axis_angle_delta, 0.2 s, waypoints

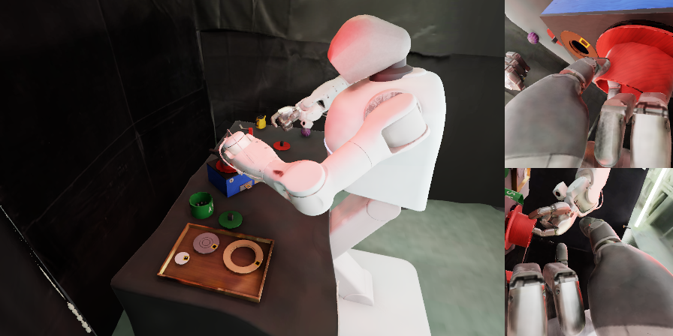R 375 -140 221, -3 99 -11, -94 1 33, 34, tips -47 -73 198, -44 -116 198, -24 -78 95, -3 -79 90, 15 -86 80. L 505 47 141, -15 -51 -85, 98 -16 -8, 1, tips -40 89 189, -41 98 188, -26 77 97, -6 78 92, 12 85 81. Camera 159 968 784, 24 -78 -58, -95 -30 0

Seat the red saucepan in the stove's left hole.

right position: 0.0 0.0 0.0; rotation: -0.72 0.41 -0.56 0.1; gripper: 3.6; thumb: 0.0 0.0 0.0; index: 0.0 0.0 0.0; ring: 0.0 0.0 0.0
left position: 0.3 0.0 0.0; rotation: -0.10 -0.62 -0.78 0.2; gripper: 0.0; thumb: 0.0 0.0 0.0; index: 0.0 0.0 0.0; ring: 0.0 0.0 0.0
